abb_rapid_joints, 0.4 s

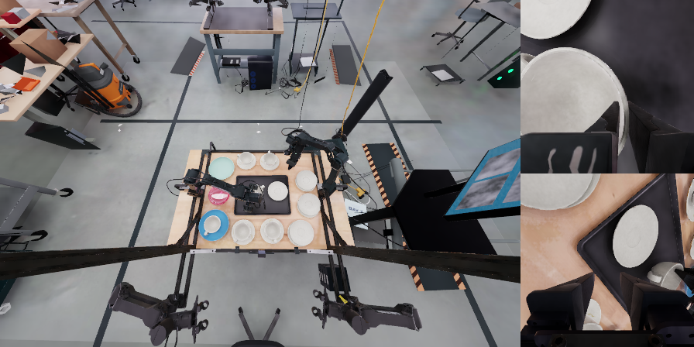R joints -49 107 79 -76 -30 -22, 161 -204 129, -49 27 -83, -71 43 56, 30. L joints -11 111 74 -37 -13 6, -45 49 64, 17 -31 -93, -94 23 -25, 6. Camera -301 4 1055, 41 0 -91, 0 -100 0
T_ROB_R: MoveAbsJ [-49.1,107.3,79.1,-75.9,-30.3,-21.6], vmax, fine, tool0;
T_ROB_R: g_MoveTo 30.2;
T_ROB_L: MoveAbsJ [-11.1,110.8,74.3,-37.1,-13.4,6.4], vmax, fine, tool0;
T_ROB_L: g_MoveTo 6.1;

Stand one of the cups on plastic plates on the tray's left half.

T_ROB_R: g_MoveTo 30.4;
T_ROB_L: MoveAbsJ [-11.0,111.3,73.3,-35.6,-13.3,6.5], vmax, fine, tool0;
T_ROB_L: g_MoveTo 0.0;
